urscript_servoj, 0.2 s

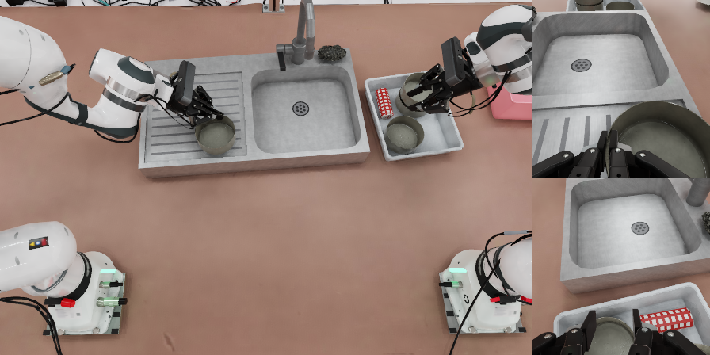R joints 13 0 -9 -143 56 133 -124, 461 -369 180, 5 62 -78, 100 -8 1, 43. L joints 15 24 -42 -133 -71 149 133, 457 179 117, -3 -76 -65, -100 2 2, 7. Camera -99 33 1037, 36 1 -93, 0 -100 -1
servoj([0.2290, -0.0046, -0.1484, -2.4904, 0.9816, 2.3126, -2.1580]) # right
rq_move(132) # right
servoj([0.2582, 0.4237, -0.7285, -2.3143, -1.2402, 2.5964, 2.3205]) # left
rq_move(233) # left

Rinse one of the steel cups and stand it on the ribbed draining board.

servoj([0.1709, 0.1137, -0.1986, -2.3747, 0.9212, 2.2290, -2.2243]) # right
servoj([0.2437, 0.4606, -0.7290, -2.2921, -1.2736, 2.6295, 2.3639]) # left
rq_move(255) # left
